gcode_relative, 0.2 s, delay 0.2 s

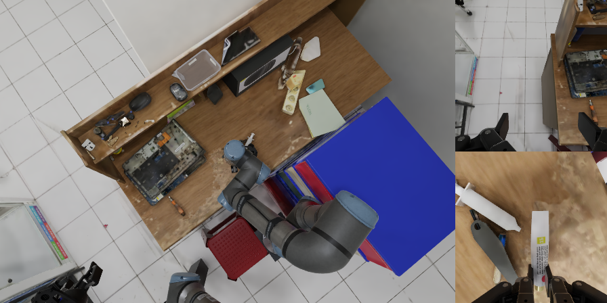R 411 -311 47, 0 0 -100, -86 50 0, 17. L 374 319 420, 48 -3 -88, -1 -100 3, 87. Camera 291 -187 1345, 13 -10 -99, -60 -80 0

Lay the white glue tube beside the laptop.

T1 G91 G1 X6.7 Y16.1 Z-1.6 A-0.2 B0.1 C-6.8 S0.0
